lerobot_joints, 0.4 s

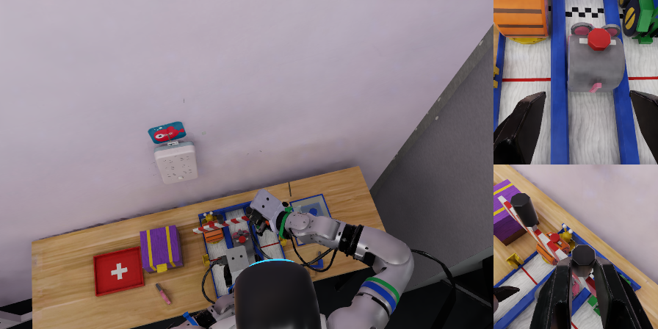R joints -65 -54 70 -12 75 25 -7, 314 17 196, 44 69 -57, 84 -54 0, 16. L joints -12 17 -57 -9 -57 6 65, 230 45 65, 70 4 -71, 18 -98 12, 67. Camera -32 31 1159, 44 -1 -90, -5 -100 -1
{"right_j1.pos": -64.6, "right_j2.pos": -53.6, "right_j3.pos": 69.8, "right_j4.pos": -12.0, "right_j5.pos": 75.4, "right_j6.pos": 25.2, "right_j7.pos": -6.6, "right_grip.pos": 20, "left_j1.pos": -11.8, "left_j2.pos": 17.2, "left_j3.pos": -56.7, "left_j4.pos": -8.6, "left_j5.pos": -57.1, "left_j6.pos": 6.1, "left_j7.pos": 65.4, "left_grip.pos": 85}

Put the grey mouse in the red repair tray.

{"right_j1.pos": -64.6, "right_j2.pos": -53.6, "right_j3.pos": 69.8, "right_j4.pos": -12.1, "right_j5.pos": 75.4, "right_j6.pos": 25.2, "right_j7.pos": -6.6, "right_grip.pos": 0, "left_j1.pos": -11.3, "left_j2.pos": 15.0, "left_j3.pos": -57.8, "left_j4.pos": -7.2, "left_j5.pos": -55.4, "left_j6.pos": 4.8, "left_j7.pos": 66.1, "left_grip.pos": 85}
